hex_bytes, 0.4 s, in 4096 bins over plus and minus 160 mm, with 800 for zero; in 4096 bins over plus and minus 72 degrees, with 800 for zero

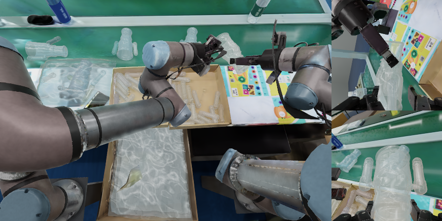R 310 572 440, -55 68 49, 83 39 40, 60. L 209 529 439, 77 47 43, -36 88 -32, 50. Camera 757, 2 94 35, 100 -2 0

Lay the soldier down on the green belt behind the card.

975DD1A437858286EBC618008008008008008006D6
